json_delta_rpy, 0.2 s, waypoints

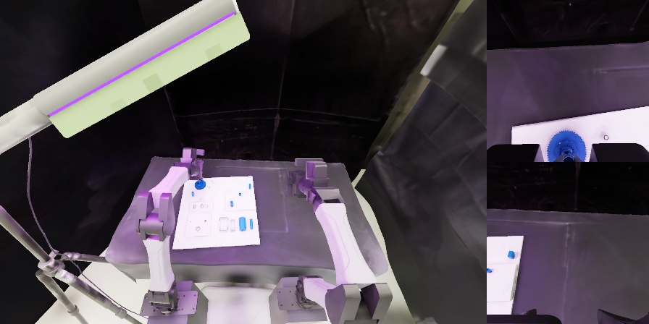R 335 -255 225, 75 -1 -66, -2 -100 -1, 74. L 524 198 77, 64 -7 -77, -11 -99 0, 10. Camera -102 -9 882, 67 -3 -74, -3 -100 1

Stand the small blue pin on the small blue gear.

{"right": {"position": {"x": 0.0, "y": 0.0, "z": -0.1}}, "left": {"position": {"x": -0.1, "y": -1.3, "z": -1.8}, "rotation": {"roll": -0.1, "pitch": -0.5, "yaw": 0.5}, "grip": 0.05}}
